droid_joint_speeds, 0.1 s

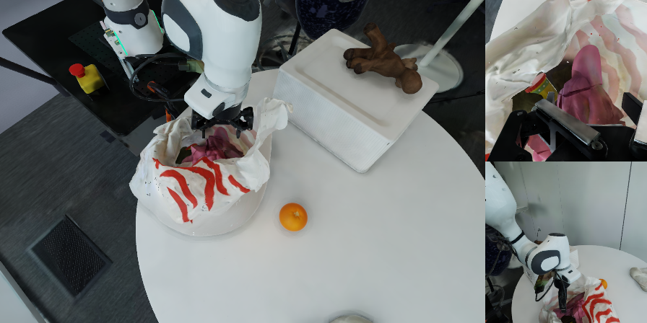R joints 3 20 -12 -139 -7 153 41, 455 -94 101, -12 -10 -99, 68 71 -15, 88. Camera 723 -310 614, -30 34 -89, 75 66 0

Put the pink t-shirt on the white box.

[0.00, 0.06, -0.01, -0.01, -0.01, 0.07, 0.00, 0.00]
